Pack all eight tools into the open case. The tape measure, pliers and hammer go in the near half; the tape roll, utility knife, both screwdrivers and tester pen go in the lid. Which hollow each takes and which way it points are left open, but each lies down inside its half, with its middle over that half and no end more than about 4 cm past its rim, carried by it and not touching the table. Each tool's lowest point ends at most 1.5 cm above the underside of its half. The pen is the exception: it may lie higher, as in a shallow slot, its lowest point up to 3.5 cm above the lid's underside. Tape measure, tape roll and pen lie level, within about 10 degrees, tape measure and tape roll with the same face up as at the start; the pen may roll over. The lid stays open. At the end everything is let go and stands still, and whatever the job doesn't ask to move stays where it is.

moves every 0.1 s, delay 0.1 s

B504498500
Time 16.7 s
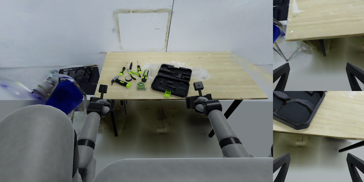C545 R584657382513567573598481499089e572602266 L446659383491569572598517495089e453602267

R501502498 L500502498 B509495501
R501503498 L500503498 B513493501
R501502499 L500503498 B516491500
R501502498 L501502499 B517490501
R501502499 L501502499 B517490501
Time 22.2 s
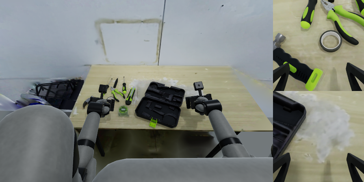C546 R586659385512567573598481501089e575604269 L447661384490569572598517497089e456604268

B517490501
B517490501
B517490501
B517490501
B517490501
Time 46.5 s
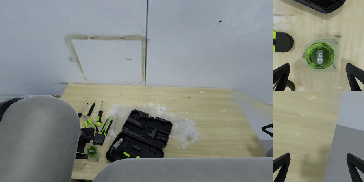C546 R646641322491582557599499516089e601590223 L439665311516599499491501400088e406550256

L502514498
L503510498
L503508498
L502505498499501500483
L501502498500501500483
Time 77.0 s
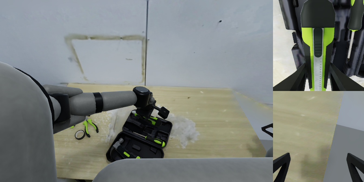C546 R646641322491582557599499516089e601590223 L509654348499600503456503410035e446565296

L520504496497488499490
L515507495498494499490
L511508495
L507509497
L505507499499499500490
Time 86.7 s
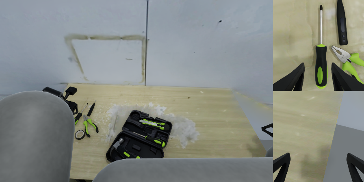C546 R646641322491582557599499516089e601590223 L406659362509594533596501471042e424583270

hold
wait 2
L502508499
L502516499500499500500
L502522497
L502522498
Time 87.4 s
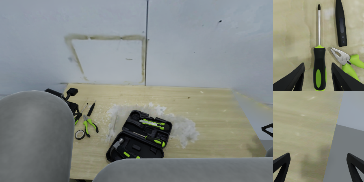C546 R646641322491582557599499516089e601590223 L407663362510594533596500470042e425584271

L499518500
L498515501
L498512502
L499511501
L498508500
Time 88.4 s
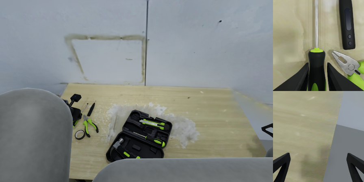C546 R646641322491582557599499516089e601590223 L408673362511594533596499471027e430586274

L498500500500499501477
L498501499500499501477
L498501499500499501477
L498490499
L499479500
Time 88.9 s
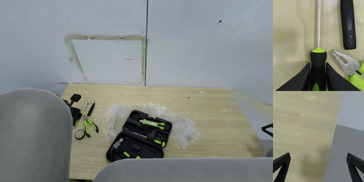C546 R646641322491582557599499516089e601590223 L408673362510594533596500471024e429586274

L499469501501501500490
L498467498500502501490
L506468497500509501490
L514472494500515500490
L525483490499519499490
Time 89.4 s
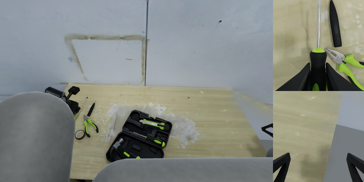C546 R646641322491582557599499516089e601590223 L410657363511594534593502464024e423582268

L530491488499519499490
L534497488499519499490
L534499489499519499490
L534500489499519499490
L532500490500519500490
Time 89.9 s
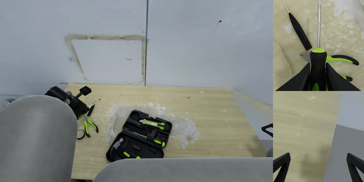C546 R646641322491582557599499516089e601590223 L426654358521594527577501436024e417577264

L532500490500519500490
L533500490499520500490
L533499490499520500490
L532495494501519500490
L532495494501519500490
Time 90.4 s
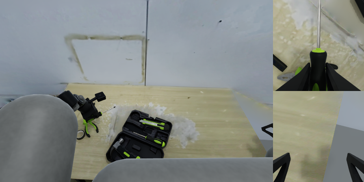C546 R646641322491582557599499516089e601590223 L443655352529594517552500415024e415575263

L533497493500519500490
L534498492500519500490
L534497493500519500490
L536496493500520499490
L536496493500520499490
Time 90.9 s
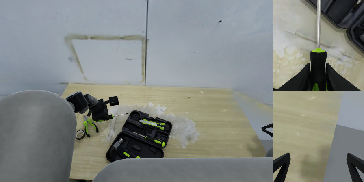C546 R646641322491582557599499516089e601590223 L459655348532594507522500402024e416573266

L535496494501519500490
L535497493500519500490
L535497492500520499490
L535497493500520499490
L532499493500519500490
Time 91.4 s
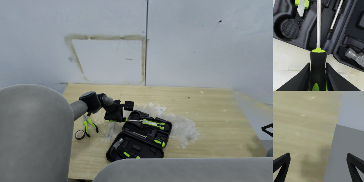C546 R646641322491582557599499516089e601590223 L477654343534594497488501401024e420574271

L533500492500518500490
L521499496500511500490
L517501497500510500490
L516503496499511501490
L518503495499511501490
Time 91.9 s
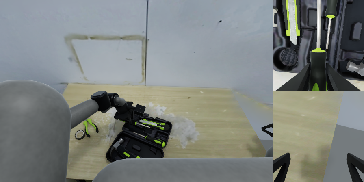C546 R646641322491582557599499516089e601590223 L489655341532594489465501406024e425576275

L514501496500508500490
L507504498500504500490
L504508498
L504509497
L507507497
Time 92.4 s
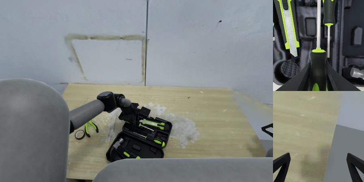C546 R646641322491582557599499516089e601590223 L494657340531594487457501410024e428578277

L505506498
L502508497
L500509498
L500508499
L501505499
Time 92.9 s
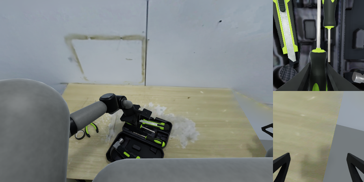C546 R646641322491582557599499516089e601590223 L496660339530594485457500410024e430580277

L501502500
hold
hold
L501504499
L502506497
L503508496
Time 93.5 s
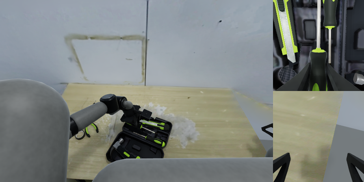C546 R646641322491582557599499516089e601590223 L496661339530594486457500410024e430580277

L503508496
L501508498
L501508499
L500508500
L501506500
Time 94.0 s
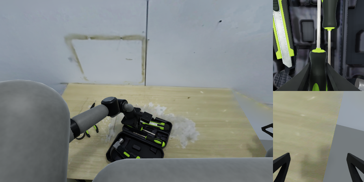C546 R646641322491582557599499516089e601590223 L496664338530594486457500410024e431582277

L501506500
L501507500
L500508499
L500507499
L501507500
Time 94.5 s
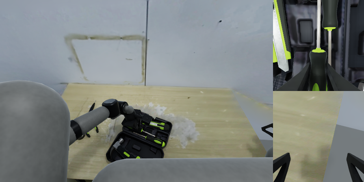C546 R646641322491582557599499516089e601590223 L497668338530594485456500410024e433583277

L501504500
L501502500
hold
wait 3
L500501500500499500514
L500500500500499500509
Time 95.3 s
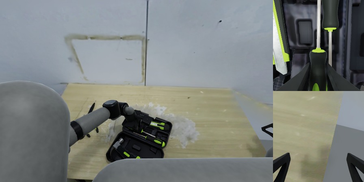C546 R646641322491582557599499516089e601590223 L497669337530594485456500410024e433584277

L500500500500500500508
hold
hold
hold
L499489501
L500479501
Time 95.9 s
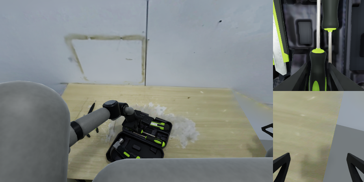C546 R646641322491582557599499516089e601590223 L497669337531594485456500410032e433583277

L498470500499497500513
L494467501499495500513
L486474502498489500508
L479481505498483500500
L473488510498481500500
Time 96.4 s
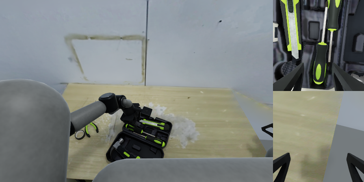C546 R646641322491582557599499516089e601590223 L495655340533594490467501405044e427578276

L473494511499481499500
L473500510499481499500
L474501510499481499500
L474502510499480499500
L474501511499480498500
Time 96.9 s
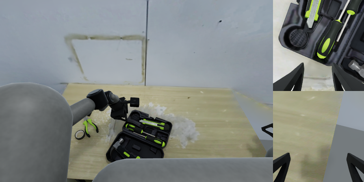C546 R646641322491582557599499516089e601590223 L481652348535594502501502400044e423577272

L474502510499481498500
L474502511499481499500
L474503511499481499500
L475502511499481498500
L474503511499481498500
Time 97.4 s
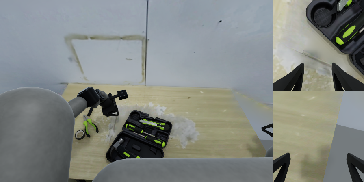C546 R646641322491582557599499516089e601590223 L468652355534593515535502406044e421578269

L475504510499481498500
L476503511499481498500
L476503511499480498500
L476503512500480498500
L477504511500481498500
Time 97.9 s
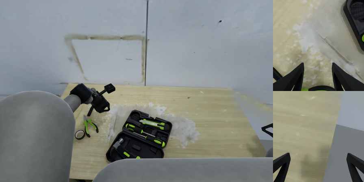C546 R646641322491582557599499516089e601590223 L453651363529592527564502424044e423582269

L477504511499481498500
L477503511499481498500
L478502513500481498500
L478502514500481498500
L478503513500481498500
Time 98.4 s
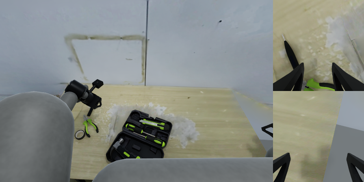C546 R646641322491582557599499516089e601590223 L439652370519591536586502450044e429587271

L478501514501481498500
L480501515501482498500
L485504512501485498500
L489504509500488499500
L493507506500494499500
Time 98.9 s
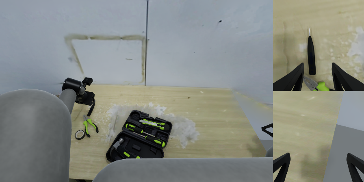C546 R646641322491582557599499516089e601590223 L428654376508591541598501478044e437590276

L495508505
L496507504
L497505504500499500500
L498504504
L499505503
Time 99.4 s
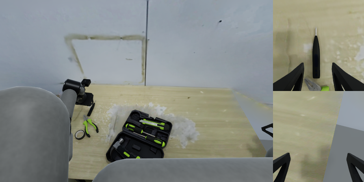C546 R646641322491582557599499516089e601590223 L425658377507591541599500483044e439590279

L499506502
L499506501
L500502502
L500499502
L499498502
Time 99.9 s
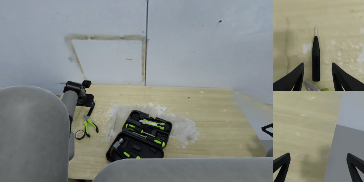C546 R646641322491582557599499516089e601590223 L425660377507591541599500483044e440590280

L499499502
L499499502
hold
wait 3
L499508500
L498517500
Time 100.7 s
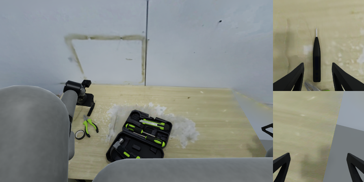C546 R646641322491582557599499516089e601590223 L425660378507591541599500483044e440589281

L499522499
L501522499
L501517501
L501515501
L501512501
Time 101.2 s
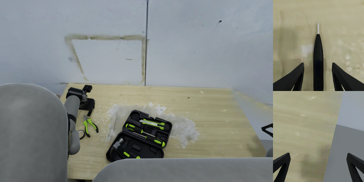C546 R646641322491582557599499516089e601590223 L424670377507591541599500483044e444589284

L502510501
L501507502
L501505502
L501502501501499500460
L501500501500500500460
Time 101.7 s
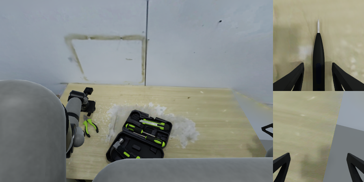C546 R646641322491582557599499516089e601590223 L424675378506591541599501483037e446587287

L500500500500500499470
L502500500500500499484
L502501499500500499484
L502501499500500499484
L501489500
L501478499
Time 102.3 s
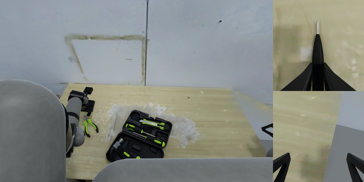C546 R646641322491582557599499516089e601590223 L424674378506591542599501484017e445587287

L499470498500502500490
L499468496499503500490
L509470493500510499490
L517473490500516499490
L524484484499518499490
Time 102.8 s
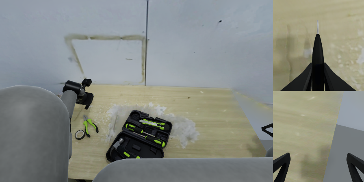C546 R646641322491582557599499516089e601590223 L427657379510590543597502474017e438589279

L527492482499517500490
L532499481500518499490
L535503481500519498490
L533503481500519499490
L534501482500518499490
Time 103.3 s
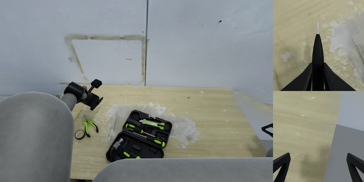C546 R646641322491582557599499516089e601590223 L441653371523589539584502446017e429588270

L534501483500518499490
L533501483500519499490
L532501483500519499490
L532501483500518499490
L533501483500518499490
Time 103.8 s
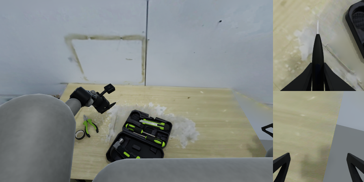C546 R646641322491582557599499516089e601590223 L458654363536588530563501422017e425586267

L533500483500519499490
L532499484500519499490
L531497487501518499490
L533497486501518499490
L534498485501519499490
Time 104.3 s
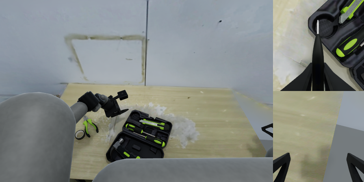C546 R646641322491582557599499516089e601590223 L475655355545587517535500406017e424584267

L534498485500519499490
L532498486500519499490
L534497486500519499490
L532500485500518499490
L534500485500518499490
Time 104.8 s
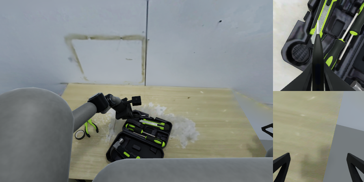C546 R646641322491582557599499516089e601590223 L492654347550587502503501400017e426583271

L534499486500518499490
L534499486500518499490
L533499486500518499490
L520499491499511499490
L517501493499510499490
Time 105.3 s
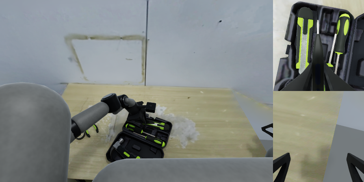C546 R646641322491582557599499516089e601590223 L508654340550585487473501404017e432584276

L517504492499511500490
L519504491500511500490
L516500492500508499490
L508505496500504500490
L505509497
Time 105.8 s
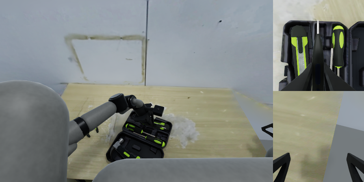C546 R646641322491582557599499516089e601590223 L515655337549585480460502408017e436585279

L506510495
L507507496499502500490
L506507496
L503508497
L502508497
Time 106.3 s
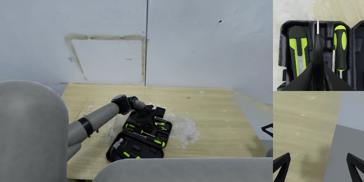C546 R646641322491582557599499516089e601590223 L517658337548585479458501409017e438586280

L501509497
L501506498
L501503498
hold
hold
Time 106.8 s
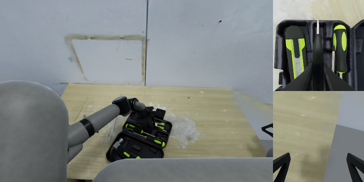C546 R646641322491582557599499516089e601590223 L517661336548585478458500409017e440587280

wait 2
L501504499
L501507498
L501508497
L501506498
L502506499
L502507500
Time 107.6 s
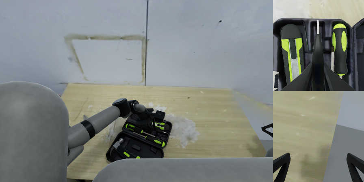C546 R646641322491582557599499516089e601590223 L517663335547585477457500410017e440588279

L501508500
L501506500
L501506500
L501506501
L501507501
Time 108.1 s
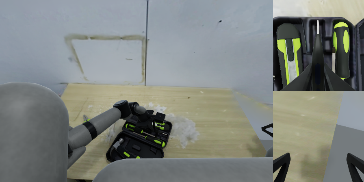C546 R646641322491582557599499516089e601590223 L518667334547585477457500410017e442589279

L500506501
L501505501
L500503502
L500501502
L500500502
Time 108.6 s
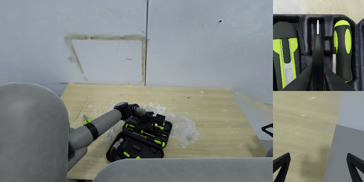C546 R646641322491582557599499516089e601590223 L518669334547585477457499410017e443589279

hold
L500500501501499500514
L500500501501499500509
L499501500500500500508
hold
hold
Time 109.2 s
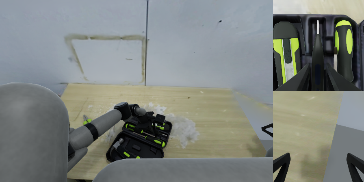C546 R646641322491582557599499516089e601590223 L518669334548585478457500410026e442589279

hold
L500489500
L500479500
L498470500500500500540
L494467498500500501540
L483473498500499503532
L473479497500498505513
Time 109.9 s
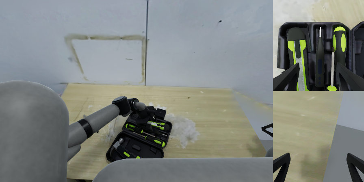C546 R646641322491582557599499516089e601590223 L517657336548586481458503409062e437585279

L465490496500498506505
L464495495500499505500
L464499496500498505500
L464500497501498505500
L465499499501498505500
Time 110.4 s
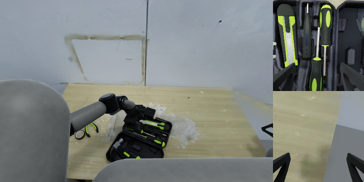C546 R646641322491582557599499516089e601590223 L501654334540590483461500408070e426578276

L464499501502497504500
L465498501502497504500
L465498499502498504500
L466499498501498504500
L465498500502498504500
